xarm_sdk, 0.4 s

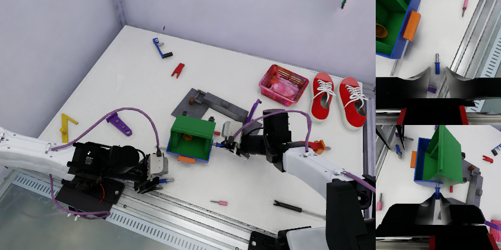R 238 -55 80, 3 88 -47, 96 11 27, 11. L 80 103 21, 33 -74 -59, -91 -41 -1, 42. Camera -153 -67 800, 50 17 -85, 33 -94 1
right.set_servo_cartesian([238.2, -54.9, 80.2, 149.9, -57.3, 122.8])
right.set_gripper_position(110)
left.set_servo_cartesian([80.0, 102.7, 20.8, -179.4, -54.2, -66.5])
left.set_gripper_position(409)

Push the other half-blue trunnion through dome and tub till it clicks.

right.set_servo_cartesian([238.1, -54.7, 80.4, 149.8, -57.4, 122.9])
right.set_gripper_position(0)
left.set_servo_cartesian([80.1, 102.4, 20.5, -179.4, -54.3, -66.5])
left.set_gripper_position(0)
